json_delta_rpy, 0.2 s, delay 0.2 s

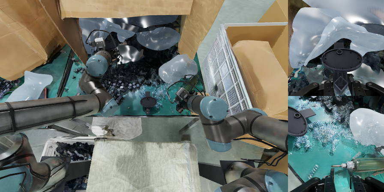R 380 -210 80, 46 10 -88, 70 -66 29, 29. L 655 207 177, 81 10 -58, 14 -99 2, 32. Camera 102 -32 742, 42 5 -91, 2 -100 -4

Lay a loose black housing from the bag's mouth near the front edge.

{"right": {"position": {"x": -10.2, "y": 7.5, "z": -6.7}, "rotation": {"roll": 5.6, "pitch": -1.9, "yaw": -5.4}, "grip": 0.32}, "left": {"grip": 0.00}}
